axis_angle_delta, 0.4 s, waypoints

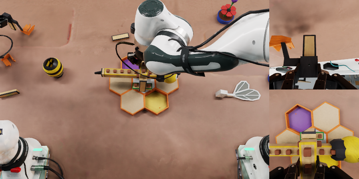R 338 -9 209, 1 2 -100, -4 -100 -2, 32. L 667 703 124, 68 -35 -64, 44 90 -2, 38. Camera -89 19 1042, 36 1 -93, 0 -100 -2

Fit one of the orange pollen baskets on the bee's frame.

right position: -0.2 -0.3 -1.1; rotation: -0.27 0.35 -0.90 1.2; gripper: 0.0
left position: -0.1 0.0 -0.1; rotation: 0.82 0.44 0.37 0.4; gripper: 0.0
